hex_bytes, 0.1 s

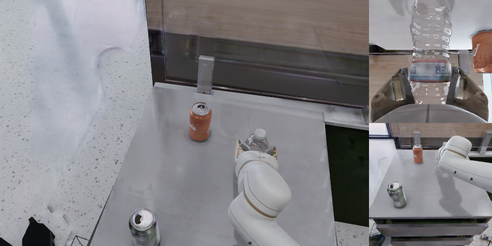R 188 683 502, 18 50 85, -98 -1 21, 66. Camera 803, 1 76 65, 100 -1 0

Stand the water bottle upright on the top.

7AF7FB7D3800800800DA1
